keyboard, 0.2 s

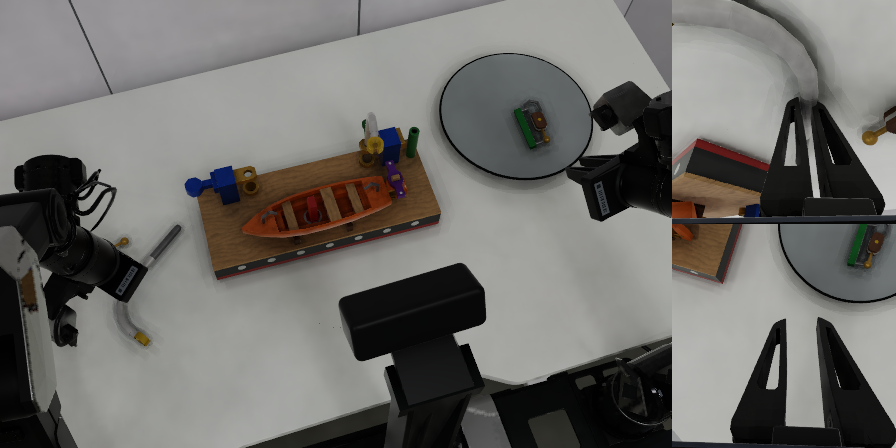R 283 715 433, -37 71 60, 85 0 52, 20. L -270 886 370, 22 96 17, -83 9 54, 10. Camera 902, 0 89 45, 100 0 0

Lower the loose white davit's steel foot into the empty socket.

L> d1 r19 x10
